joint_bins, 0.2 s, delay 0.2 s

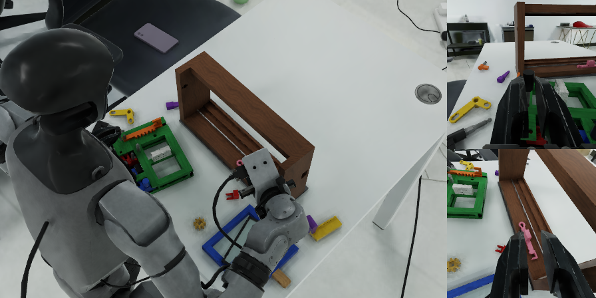R joints -6 -48 -8 -18 22 17 61, 267 -141 150, 43 78 -46, 90 -39 19, 16. L joints 13 60 -60 -1 2 -61 63, 156 151 96, 97 -22 7, -22 -97 0, 10. Camera -168 -475 1054, 40 38 -84, 69 -72 0

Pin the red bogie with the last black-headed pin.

128 128 128 128 128 128 128 51 126 122 128 138 129 123 128 0
